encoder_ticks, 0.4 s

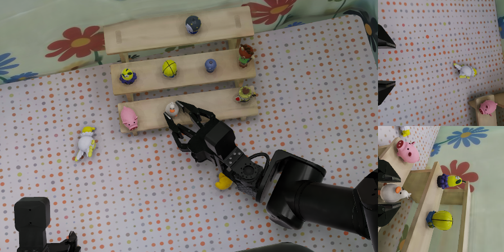R joints -31 -17 99 -50 -55 -39 -18, 470 11 80, 79 57 -23, 58 -81 0, 28. L joints -31 87 -89 -139 91 11 48, 243 266 161, 42 -6 -91, -16 -99 0, 44. Camera 155 35 1196, 24 -4 -97, -17 -99 0
1697,1850,3175,1478,1426,1602,1845,28,1698,3035,1040,472,3081,2173,2596,44

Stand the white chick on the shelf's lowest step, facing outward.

1695,1846,3178,1475,1418,1600,1847,15,1698,3035,1040,472,3081,2173,2596,45
